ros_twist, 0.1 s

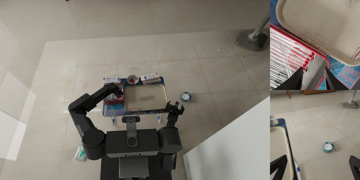R 388 -371 86, 88 -38 -30, -40 -92 0, 99. L 497 101 93, 14 -26 -96, -84 -54 3, 33. Camera -197 -27 1294, 52 0 -85, -4 -100 -2

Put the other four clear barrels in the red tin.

right_twist: {linear: {x: 0.000, y: 0.000, z: 0.000}, angular: {x: 0.00, y: 0.00, z: 0.00}}
right_gripper: {position: 0.099}
left_twist: {linear: {x: -0.004, y: -0.148, z: -0.012}, angular: {x: -0.01, y: 0.05, z: -0.25}}
left_gripper: {position: 0.038}
